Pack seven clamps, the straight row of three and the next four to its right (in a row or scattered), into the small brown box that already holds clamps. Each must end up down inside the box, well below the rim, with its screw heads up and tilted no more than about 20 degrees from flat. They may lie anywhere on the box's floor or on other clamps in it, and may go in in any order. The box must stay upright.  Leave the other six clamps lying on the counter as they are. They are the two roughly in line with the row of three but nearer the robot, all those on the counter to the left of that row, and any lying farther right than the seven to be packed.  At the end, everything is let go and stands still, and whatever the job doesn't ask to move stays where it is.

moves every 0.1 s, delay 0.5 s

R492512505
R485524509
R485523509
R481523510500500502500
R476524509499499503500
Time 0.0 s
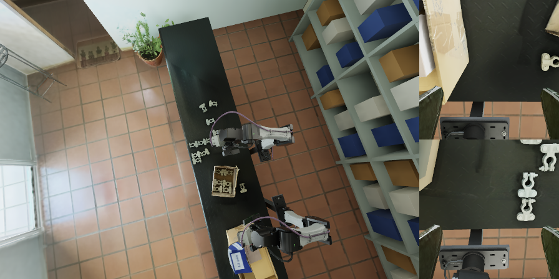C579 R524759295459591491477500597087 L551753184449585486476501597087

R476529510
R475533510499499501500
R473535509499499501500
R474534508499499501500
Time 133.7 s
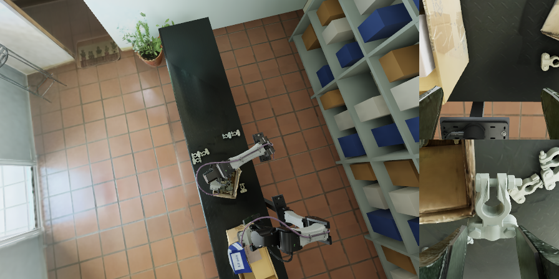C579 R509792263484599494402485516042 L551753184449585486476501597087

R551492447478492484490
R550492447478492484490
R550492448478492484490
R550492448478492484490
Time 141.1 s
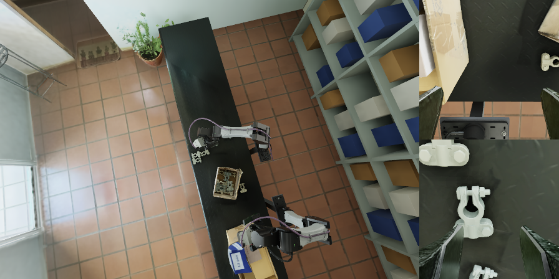C579 R499819308470594482450501587049 L551753184449585486476501597087

R501503500
R501503500
R501503500
R505503496501499500500 L505509508
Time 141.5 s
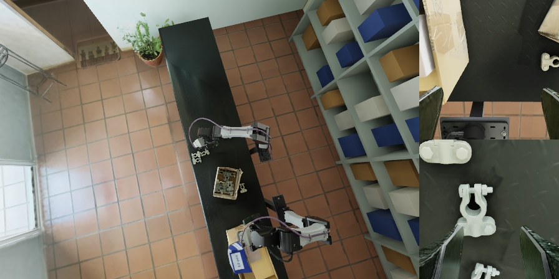C579 R499819308471594482450502587049 L551753184449585486476501597087

R509504492501498500500 L511518516500501501500
R511504490502497500500 L514527523499502504500
R509500490502497501500 L512526524499502510500
R506497492503497502500 L505519520499501513500
R503498497503499503500 L498519519499501516500
R501499500503500502500 L494522521499502518500
R499499503503500502500 L494524521499502518500
R497499503503500503500 L492522522499503520500
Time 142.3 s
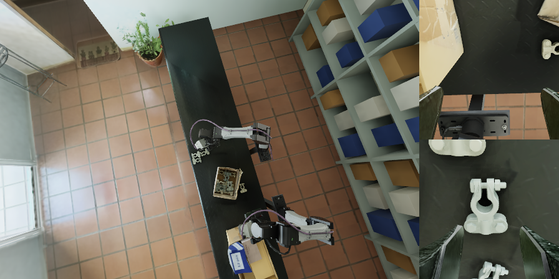C579 R503821305475595481448504586049 L557763191452587489482503598087

R497499503503500503500 L488520523500502522500
R497499503503500503500 L488520523501502521500
R496498503502500503500 L486521523502502521500
R495498503502500503500 L484520523503502522500
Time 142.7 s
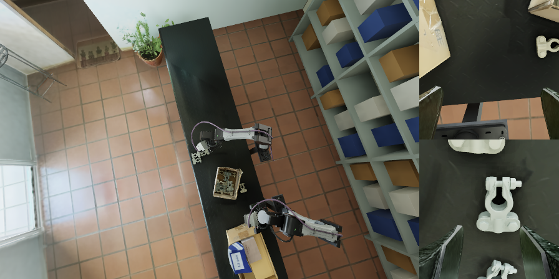C579 R505820303475595480447504585049 L561772197445583491488503599087

R496499502 L485519523503502521500
R498500501 L484518524504503521500
L482517526505503522500
L482516525506503521500
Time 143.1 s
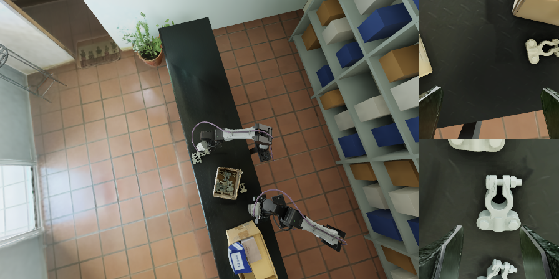C579 R505820303475595481447503585049 L563783205434575495496504600087

L480516526506502520500
L478515527507502520500
L478514527506502519500
L476517526505501516500
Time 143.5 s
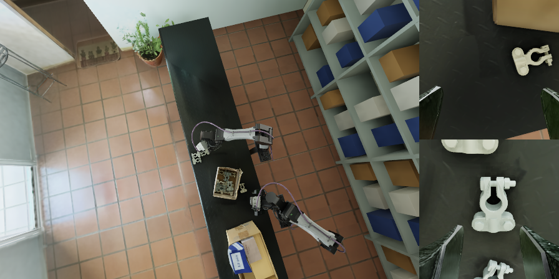C579 R504820304473595483447501585049 L563797213423564501505505600087

L474517527505500514500
L475512525506500513500
L474512525506499512500
L472510525507499511500
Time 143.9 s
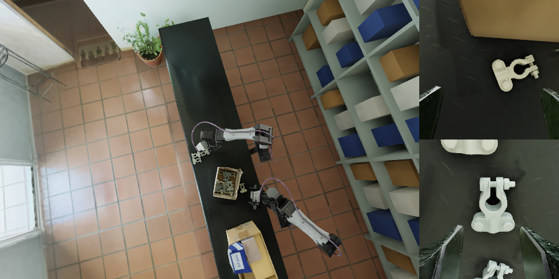C579 R504820304473595483447500585049 L561806219417555507510503599087

L472509522506499510500
L474505518506499509500
L476493516507499509500
L478488514506499508500
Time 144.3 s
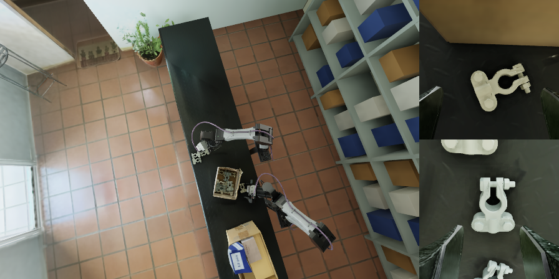C579 R504820304473595483447500585049 L557818226415552508512505599087

L478484512505499507500
L479484512505499506500
L481486510504499505500
L482488510503500504500
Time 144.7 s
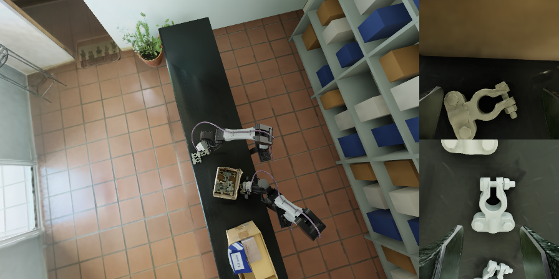C579 R504820304473595483447500585049 L552826231414550508512505599087

L483489510502500504500
L483489510502500504500
L483489509502500503500
L483489509502500503500
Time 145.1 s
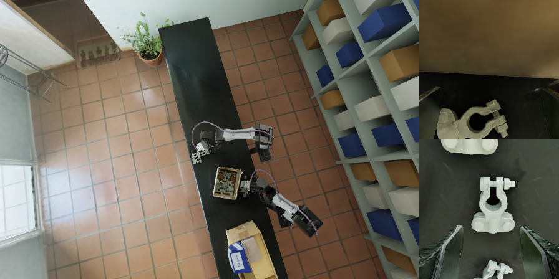C579 R504820304473595483447500585049 L548825233412547509511502599087

L483488508503500504500
L482487508504499504500
L480485508504498505500
L478483508504498505500
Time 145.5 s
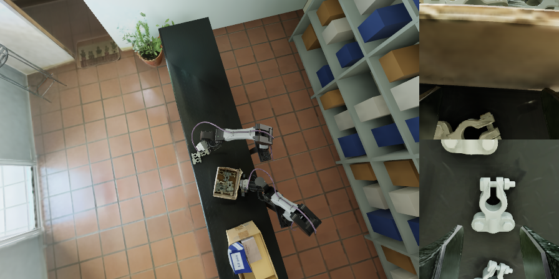C579 R504820304473595483447500585049 L546824235412546509511502599087

L477482509505497506500
L477481508505497506500
L478480507506496507500
L478479506506496508500
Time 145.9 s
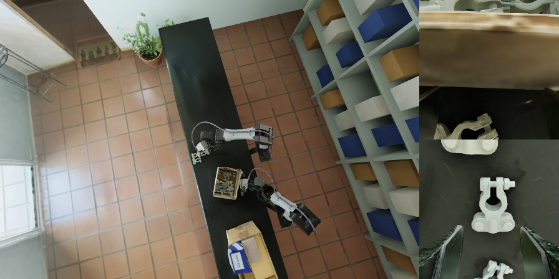C579 R504820304473595483447500585049 L545825236413548510514504599087

L478479505506495508500
L478479506507495508500
L478479506507495508500
L479479505507495508500
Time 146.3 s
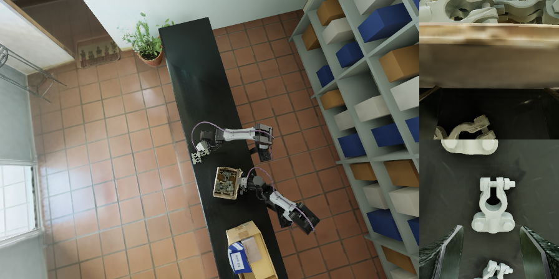C579 R504820304473595483447500585049 L545825236414550511516505599087

L480479504507495508500
L480479504506495508500
L480479504506495508500
L480478504506495509500
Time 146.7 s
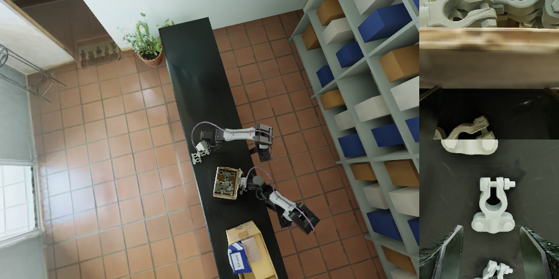C579 R504820304473595483447500585049 L545826237415551511516505599087

L480478504507495509500
L480478504507495509500
L480479504507495509500
L480478504507495509500
L480478504507495509500
L500500500500500500500
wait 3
L495495500501499502500
L492490501503498503500
L488486502504497505500
L485482503505496506500
L482478503506495508500
L479475504507495509500
L477474505507495509500
L475473506507495509500
L472472507507495509500
L470472509507495510500
L469471509508495510500
L470471510508495511500
L472471509508495511500
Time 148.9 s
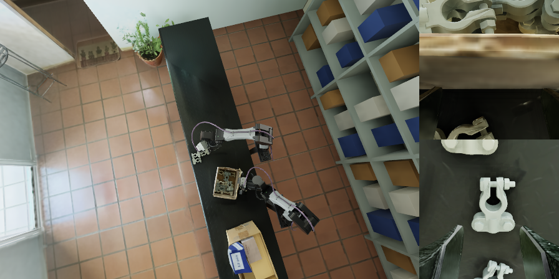C579 R504820304473595483447500585049 L545826237415552511517506598087

L473472509508495511500
L475472508508496511500
L475472508508496511500
L482477506508496511500
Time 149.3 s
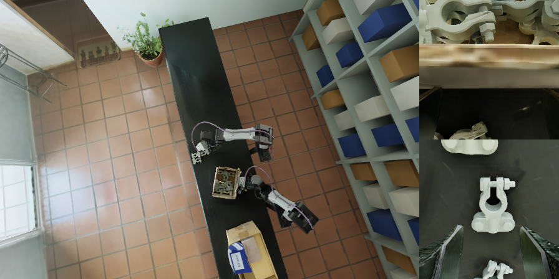C579 R504820304473595483447500585049 L543825237416553510516506599087

L490482503508496511500
L498487501508496511500
L505492498508496511500
L514487493507496510500
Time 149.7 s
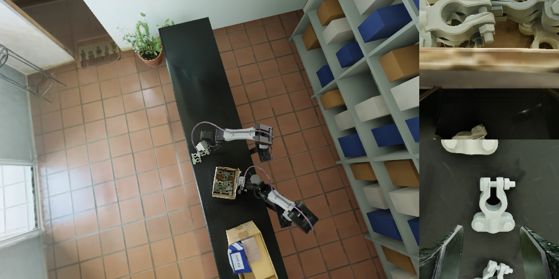C579 R504820304473595483447500585049 L543825237416553510516506599087

L521483487505496507500
L528470480504497504500
L532463474502497502500
L536464465498495494500
L539472459494493487500
L537476456491492481500
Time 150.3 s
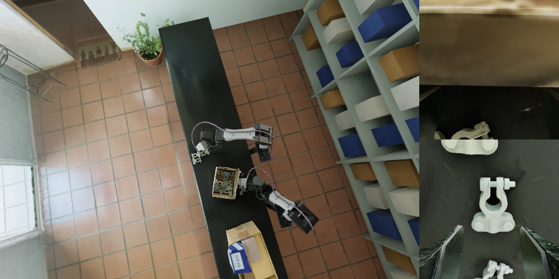C579 R504820304473595483447500585049 L544824236412547510513503599087

L533470458491491480500
L530472459491492481500
L528476461491494483500
L525495470492497485500
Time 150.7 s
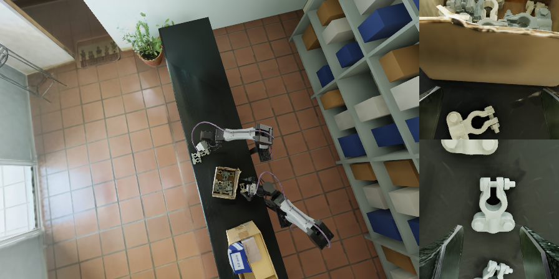C579 R504820304473595483447500585049 L550806231408538512510493599087

L521507481493499488500
L517514489495501490500
L512512494496501493500
L509507497498501495500
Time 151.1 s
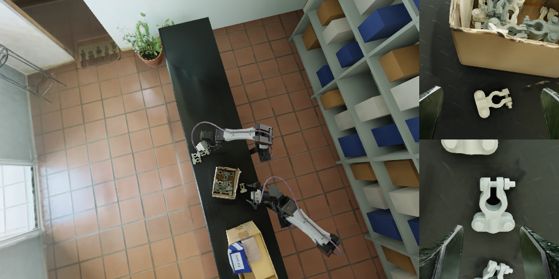C579 R504820304473595483447500585049 L556787221412548503500494600087

L507505497499501496500
L506504498
L504501500
hold
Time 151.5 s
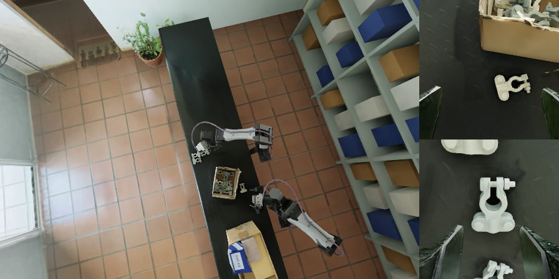C579 R504820304473595483447500585049 L559788216416554499498500600087

hold
L499498501
L499498501
L499498501
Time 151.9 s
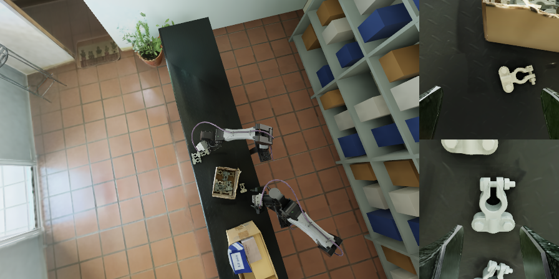C579 R504820304473595483447500585049 L561789216418557499499501600087

L499498501
L499498501
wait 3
R498511500502500497500
R497522500504500493500
R497530501505500493500
R496535503505500493500
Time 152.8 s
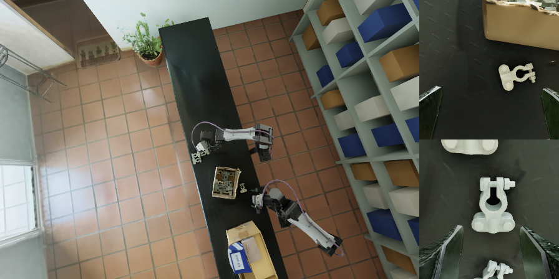C579 R504820304473595483447500585049 L561789216418557499499501600087

R494527506505501496500
R491520507504502499500
R492515506504502500500
R493512506503501500500
R495512505503502500460
R496512505503502499460
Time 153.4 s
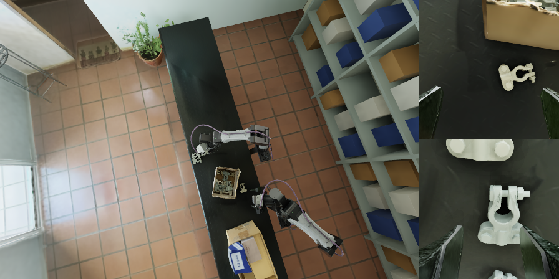C579 R505827302480596483446503584049 L561789216418557499499501600087

R496512505503501499467
R497512505503502499490
R499511503
R499511503
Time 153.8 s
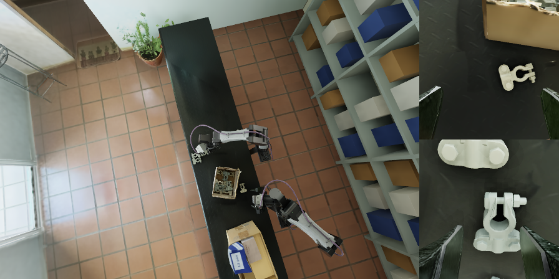C579 R504828303479596484446502584041 L561789216418557499499501600087

R499510502
R499510502
R499498502
R499486502
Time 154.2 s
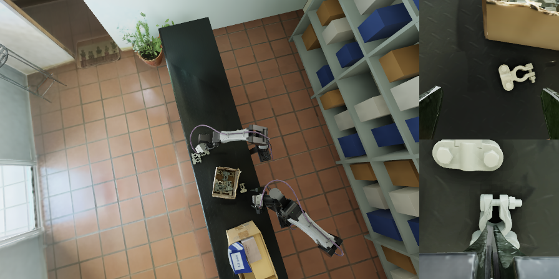C579 R503828303478596485446501584000 L561789216418557499499501600087

R499467502
R498449502
R501456502
R506468501
R511479501
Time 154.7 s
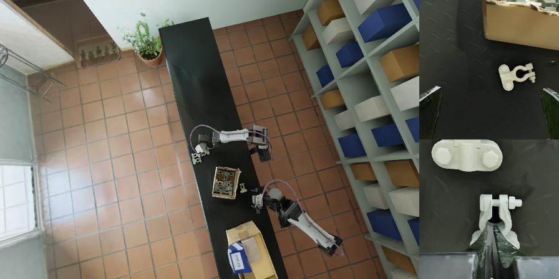C579 R503828303478596485447501585000 L561789216418557499499501600087

R508481501
R505481501
R503481501
R501482501
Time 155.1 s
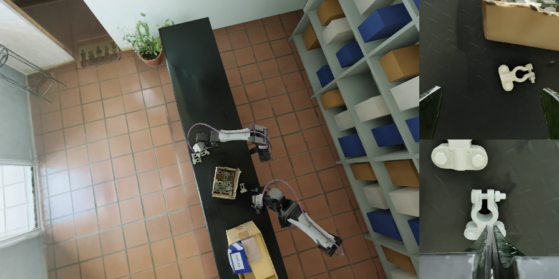C579 R500821304477596486447500585000 L561789216418557499499500600087

R499486501
R499493500
hold
R501502500
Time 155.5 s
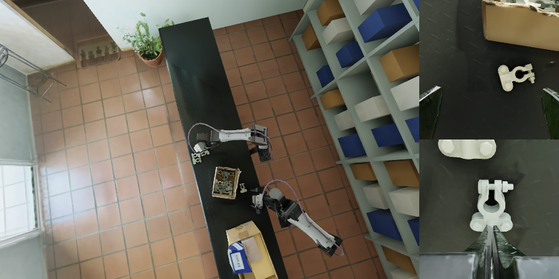C579 R503820304481597486447502585000 L561789216418557499499500600087

R500502500
R499502500
R499502500
R499502500
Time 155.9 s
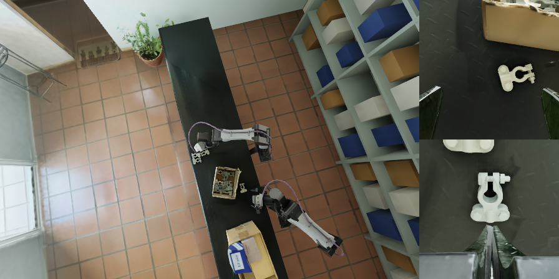C579 R503815304479597486447500585000 L561789216418557499499500600087

R499502500
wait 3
R500511500500500500540
R501520501500500500540
R502531501500500499539
R503540501500500499512
R500541501500500499507
R498540501
R497532501
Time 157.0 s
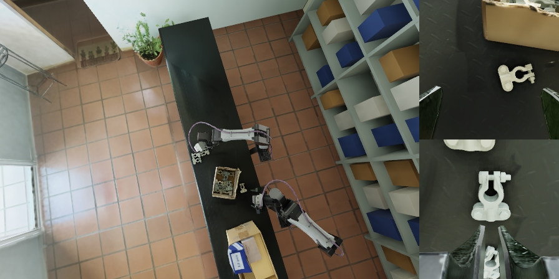C579 R503815304479597486447500585025 L561789216418557499499500600087

R498526501
R499520501
R500516500
R502515500
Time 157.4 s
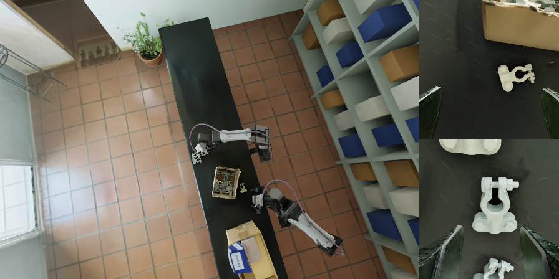C579 R504824304481597486447501585050 L561789216418557499499500600087

R503515500
R504515501
R505515501
R505512500
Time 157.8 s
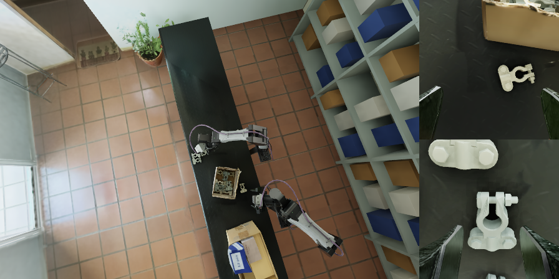C579 R503827304479597486447500585050 L561789216418557499499500600087

R502507500
R499502500500500501460
R499500500500500501460
R500500500500500500466
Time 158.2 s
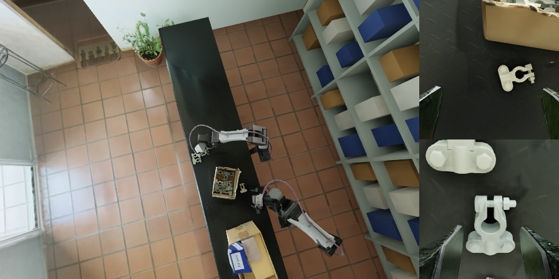C579 R503829304479597486447500585050 L561789216418557499499500600087

R501500500500499500472
R501500500500500500472
R501500499500499500472
R501488499
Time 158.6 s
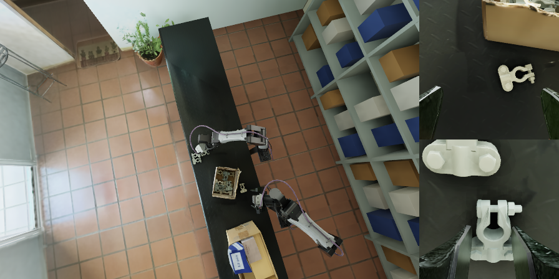C579 R503831304480597487447501585031 L561789216418557499499500600087

R501475500
R501457500
R499439500
R497442500
R499454500
R505471500
R506480500
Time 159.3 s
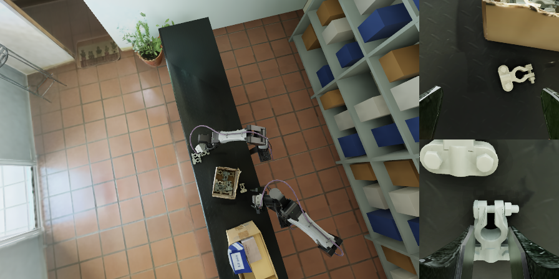C579 R504831304480597487447501585028 L561789216418557499499500600087

R503481499
R500480499
R499481500
R497484500
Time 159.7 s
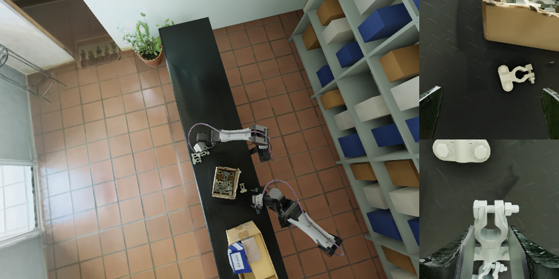C579 R502820304479597487447500585028 L561789216418557499499500600087

R499491500
hold
R501502500
R500502500
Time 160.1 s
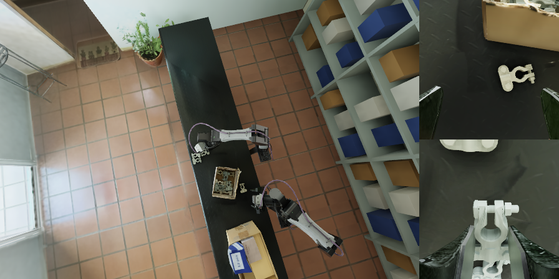C579 R504819304481597487447501585028 L561789216418557499499500600087

R499502500
R499502500
R499502500
R499502500
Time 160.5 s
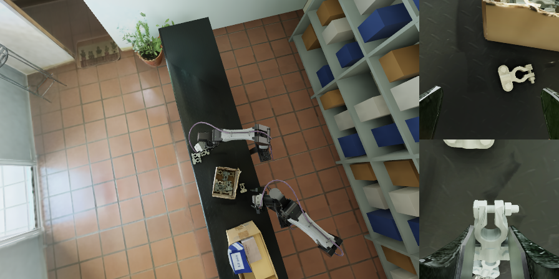C579 R503815304479597487447500585028 L561789216418557499499500600087

R499502500
R499502500
R499502500
R500489497
R501476495
R503459491500497500490
R507447486500493499490
R514442479500487498490
R521441475500482498490
R527447469500478497490
R531453464499475495490
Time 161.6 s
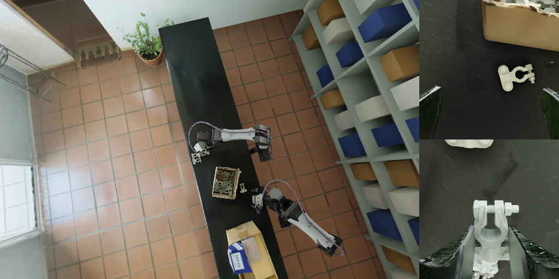C579 R502810304478597487446499584028 L561789216418557499499500600087

R532464461499476495490
R532472460498477495490
R529482467498482495490
R526486466498483496490
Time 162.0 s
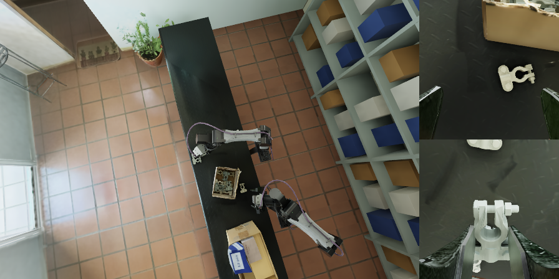C579 R501795298477596485436496577028 L561789216418557499499500600087

R525488464498482498490
R523489465498484499490
R523493463498483499490
R522496463498483499490
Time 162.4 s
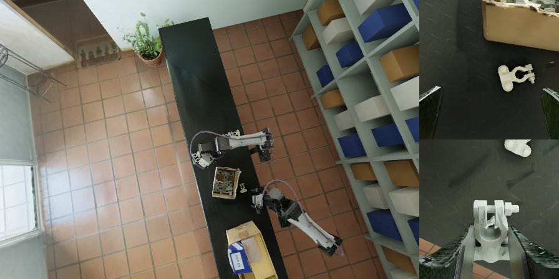C579 R507784285483597482419497559028 L561789216418557499499500600087

R520498467498485499490
R521504466498486499490
R520508467498488499490
R519512468498489499490
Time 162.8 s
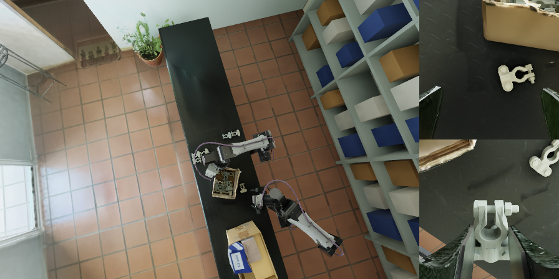C579 R513782274489597480409499542028 L561789216418557499499500600087

R513510476497492499490
R508510480497496500490
R506510482497498501490
R506512482497499501490
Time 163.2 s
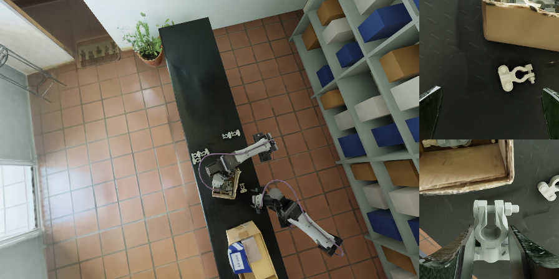C579 R519783262494597478403500525028 L561789216418557499499500600087

R507510482
R505508485497501501490
R503506488497502501490
R503506489497502501490
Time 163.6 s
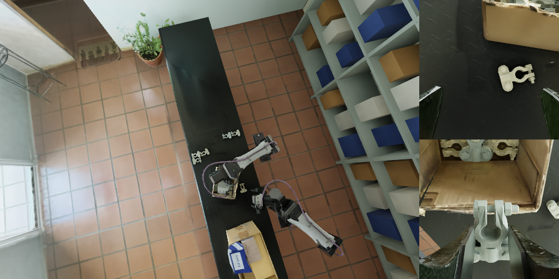C579 R522785256497598478401501517028 L561789216418557499499500600087

R504507489
R504507489
R504506491
R502504493
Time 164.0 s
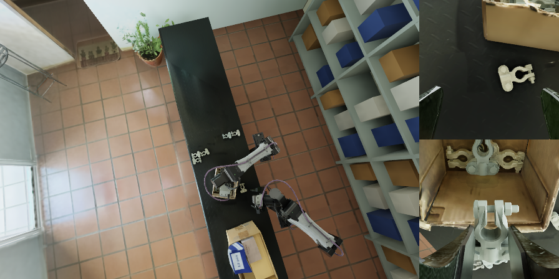C579 R524788251498597478401501514028 L561789216418557499499500600087

R502504496
R501503497
R502503498
R502503498
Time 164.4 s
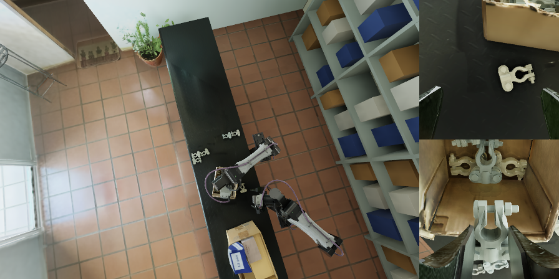C579 R525789249498597477401501514028 L561789216418557499499500600087

R502503498
R501501498
R500499497
R500498498
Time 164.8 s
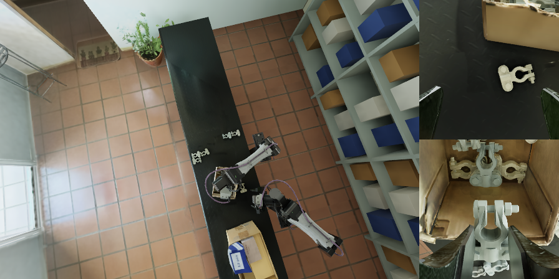C579 R525790248497597477401500514028 L561789216418557499499500600087

hold
hold
hold
hold
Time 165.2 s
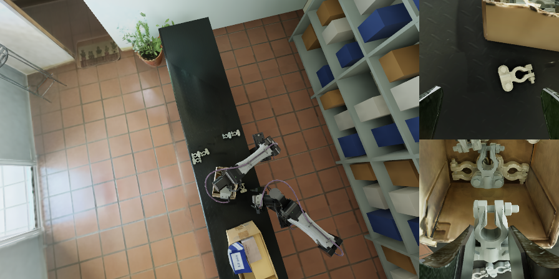C579 R525791248497597477401501516028 L561789216418557499499500600087

R502516500
R503531500500501499490
R502531500
R497532497
R493533494498501503490
R495534496
